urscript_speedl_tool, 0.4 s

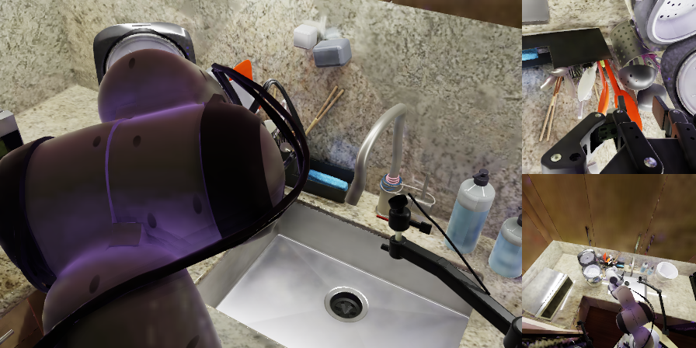R -86 555 889, 4 57 82, -91 -33 27, 35. Camera 1004, 0 62 79, 100 0 0

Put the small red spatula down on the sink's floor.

speedl(in_tool([-0.064, -0.058, 0.099, -0.05, -0.28, 0.39]), a=5)
rq_move(153)
